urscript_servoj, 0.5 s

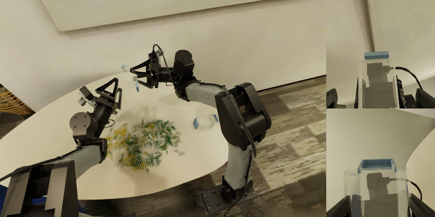R joints 11 114 74 46 -65 83, 461 12 258, 24 97 5, 23 -1 -97, 57. L joints -8 96 37 72 28 -86, 427 87 248, 78 -60 20, -27 -2 96, 79. Camera 12 27 701, 52 -14 -84, -27 -96 0
servoj([0.1867, 1.9942, 1.2921, 0.8098, -1.1394, 1.4448]) # right
rq_move(107) # right
servoj([-0.1410, 1.6813, 0.6527, 1.2650, 0.4968, -1.5049]) # left
rq_move(49) # left

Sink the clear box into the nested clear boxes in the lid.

servoj([0.0831, 1.7523, 1.1094, 0.4868, -1.0303, 1.3159]) # right
rq_move(119) # right
servoj([0.0383, 1.3253, 0.5280, 0.8416, 0.6989, -1.3371]) # left
rq_move(0) # left
